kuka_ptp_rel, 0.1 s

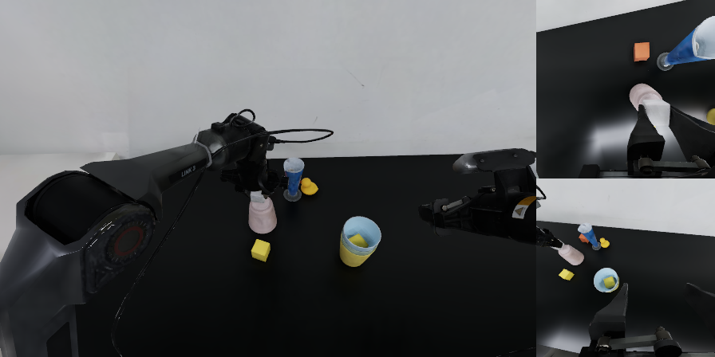R joints 8 60 -36 1 29 -2, 282 -261 237, 63 8 -77, 13 -99 0, 83. L joints -30 122 -94 8 53 -26, 418 72 127, 24 -4 -97, -18 -98 0, 33. Camera 20 33 629, 66 2 -75, -1 -100 -4

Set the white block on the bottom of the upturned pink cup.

R: GRIP(83.3)
L: PTP_REL {A1 0.03, A2 0.20, A3 0.45, A4 -0.25, A5 -0.77, A6 0.03}
L: GRIP(26.4)
